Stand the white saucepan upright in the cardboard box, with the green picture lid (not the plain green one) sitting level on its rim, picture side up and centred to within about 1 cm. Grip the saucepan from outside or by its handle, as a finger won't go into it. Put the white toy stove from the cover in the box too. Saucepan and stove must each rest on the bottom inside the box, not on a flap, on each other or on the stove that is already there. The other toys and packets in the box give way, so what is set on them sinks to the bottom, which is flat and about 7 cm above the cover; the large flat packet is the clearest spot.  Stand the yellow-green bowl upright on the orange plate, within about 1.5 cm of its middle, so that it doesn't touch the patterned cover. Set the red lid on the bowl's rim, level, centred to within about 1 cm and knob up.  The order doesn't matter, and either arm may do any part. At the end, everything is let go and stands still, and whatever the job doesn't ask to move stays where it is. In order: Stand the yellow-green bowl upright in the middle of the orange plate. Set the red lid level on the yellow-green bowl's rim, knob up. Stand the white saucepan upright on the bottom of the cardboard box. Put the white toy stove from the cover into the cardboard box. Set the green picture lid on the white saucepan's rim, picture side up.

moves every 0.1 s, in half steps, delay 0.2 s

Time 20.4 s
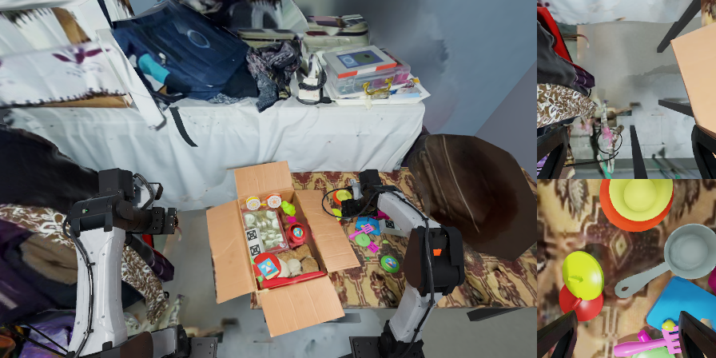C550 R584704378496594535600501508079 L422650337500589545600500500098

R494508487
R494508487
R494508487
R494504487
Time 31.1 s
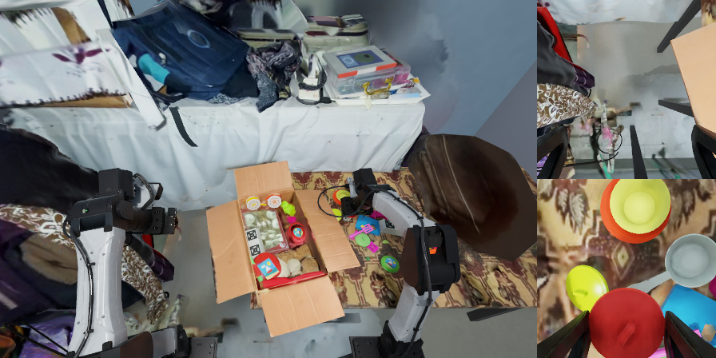C550 R582704382500593537600498503058 L422650337500589545600500500098

R509468549
R507480539
R507492529
R507500529
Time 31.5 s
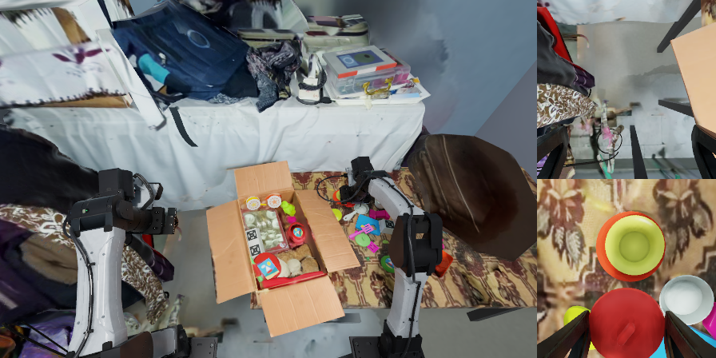C550 R583703393501594535600498503058 L422650337500589545600500500098

R509500528
R508492526
R508484526504496502500
R508482523504496502500
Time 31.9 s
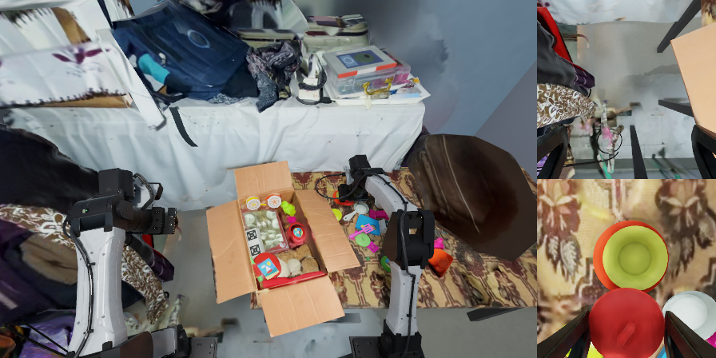C550 R583706396501594533600498503058 L422650337500589545600500500098

R508482523505496504500
R509486520
R508486519
R507482514
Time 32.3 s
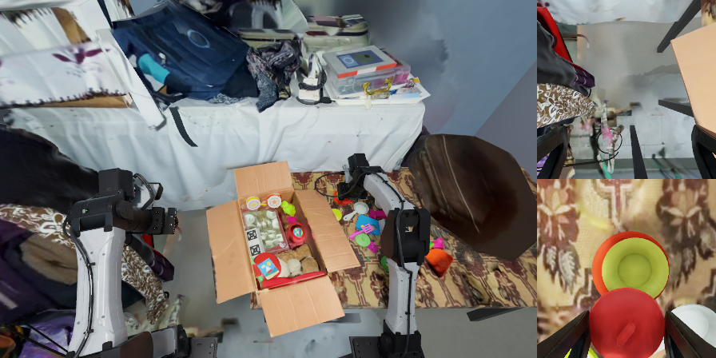C550 R583708400500594533600498504058 L422650337500589545600500500098

R507478510
R507476510
R507476510
R507476510
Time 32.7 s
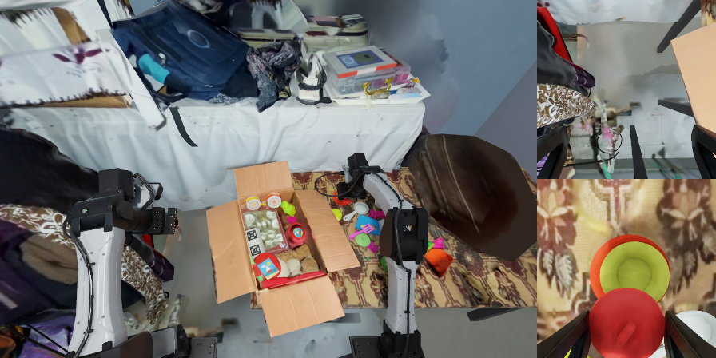C550 R583709401500594533600499504058 L422650337500589545600500500098

R507478507
R507478507
R507478507
R507478507
R507478507
R507478507
R507478507
R506478508
R504480507
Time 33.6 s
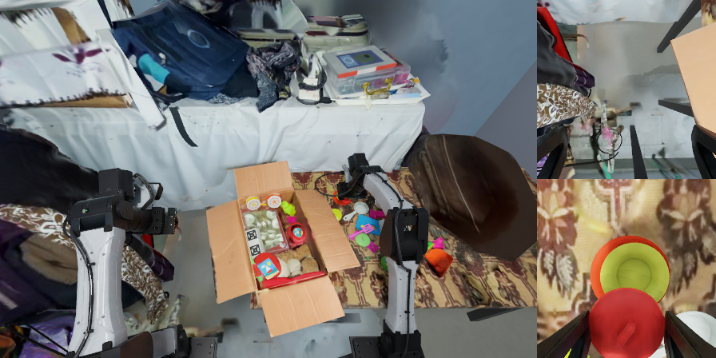C550 R583709401500594533600499504058 L422650337500589545600500500098

R501484504
R498490501
R498490501
R498490501
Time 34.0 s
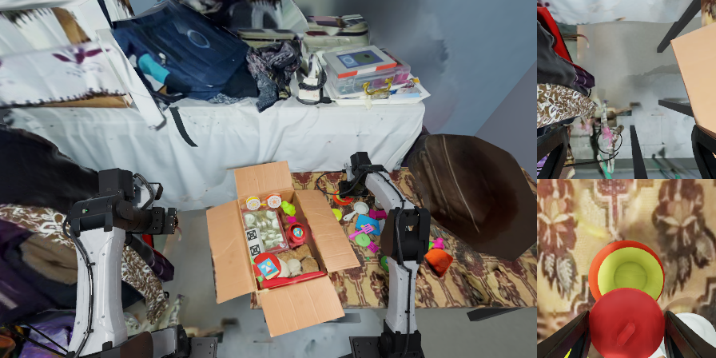C550 R584707402499594534600500504058 L422650337500589545600500500098

R498490501
R498490501
R498490501
R498490501
R498490501
R498490501
R499490503
R500504514
R501516526
R502530528
R503548522
R503552515493500500500
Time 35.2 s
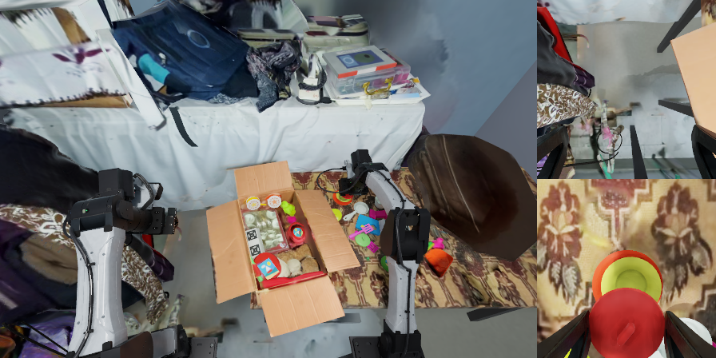C550 R584705405498593537600500505058 L422650337500589545600500500098

R503544515
R505534514
R503530512
R504530509
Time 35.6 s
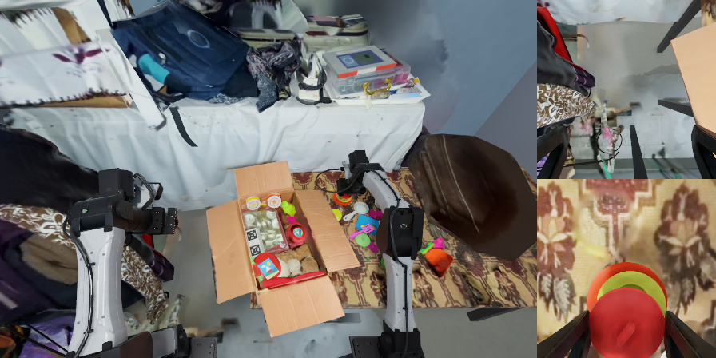C550 R584710407498593536600500505058 L422650337500589545600500500098

R503534505
R504538499
R503534498
R503530498
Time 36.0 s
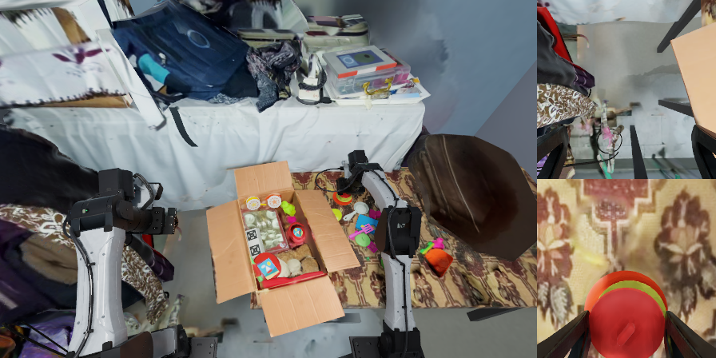C550 R584711409498593537600500505058 L422650337500589545600500500098

R502530499
R502530499
R502530499
R502530499
R502530499
R503528498
R502520496
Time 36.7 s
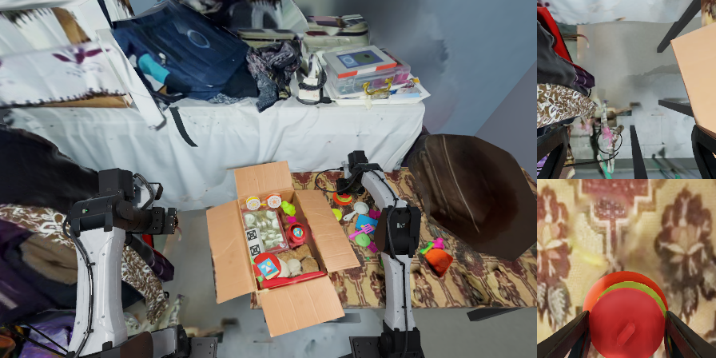C550 R584712410498593536600500505058 L422650337500589545600500500098

R502510496
R502504499
hold
R501504497
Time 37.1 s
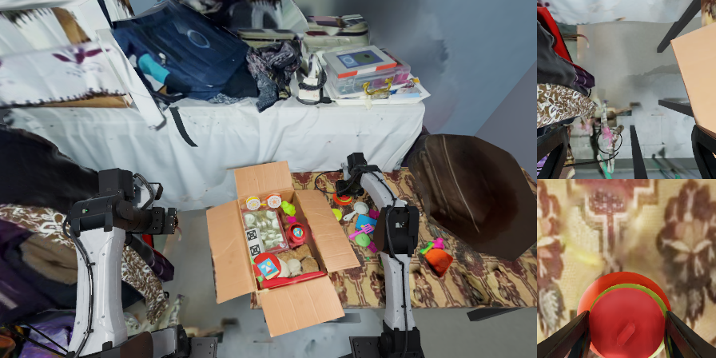C550 R584715409498594535600500505058 L422650337500589545600500500098

R501504497
R501504497
R501504497
R501504497
R501502497
R501502497
hold
R501502497
R501502497
R501502497
hold
hold
R501502497499500498514
R502502499499500498514
R502500499499500498510
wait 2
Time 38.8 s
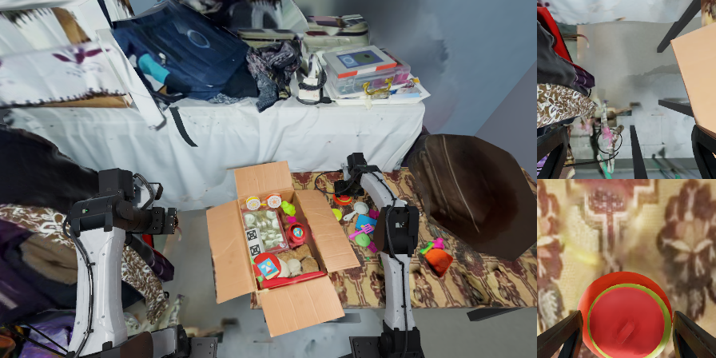C550 R584715409498594535600500505071 L422650337500589545600500500098

hold
R501464502504500499500
R501426504512502499500
R513392498517494500500
R524360493524488500500
R544362475526476502513
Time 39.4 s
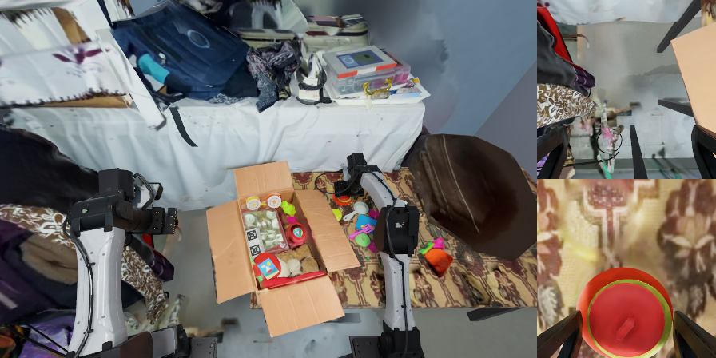C550 R585715408498594534600500505071 L422650337500589545600500500098

R557384459524468503513
R551420458519466504507
R548444460517460503500
R541450460517454503500
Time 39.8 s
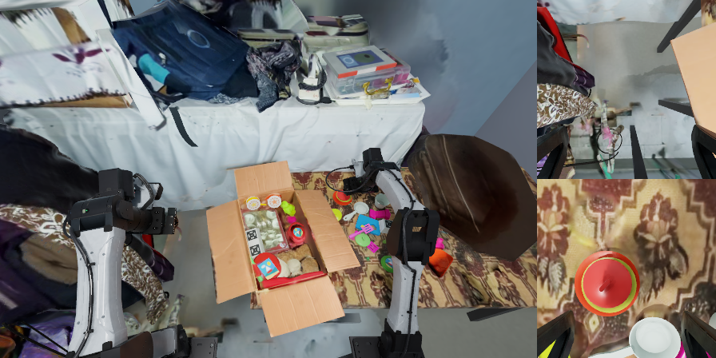C550 R591702404495592539599501512084 L422650337500589545600500500098

R533446463517456503500
R536436461519456504500
R540432456521454503500
R535438452518456505500
